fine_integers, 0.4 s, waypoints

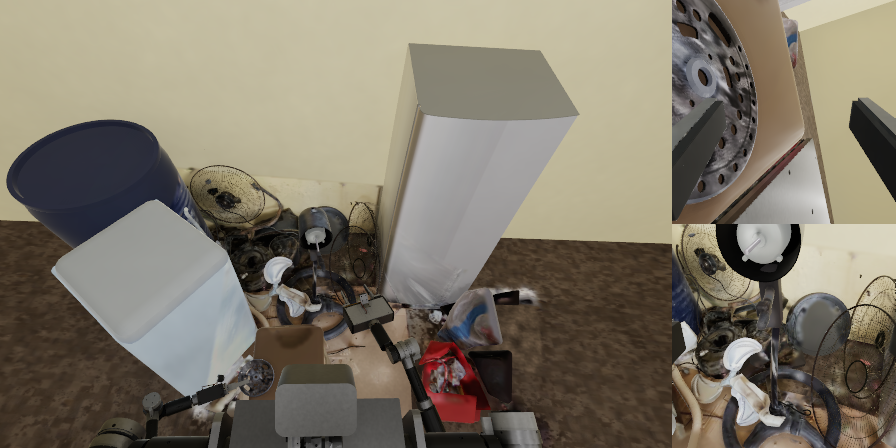R 551 -121 713, 90 33 -30, 33 -94 -5, 82. L 297 281 497, 39 -89 -23, -20 -33 92, 51. Camera -67 -16 1856, 63 -3 -77, -2 -100 2
55116,-12101,71298,-23290,-3436,-16983,8200,29701,28079,49652,18357,863,5114,5142

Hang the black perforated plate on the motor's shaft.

56705,-8801,71473,-21893,-3690,-18239,8200,28243,32134,48393,16883,2572,4898,5047
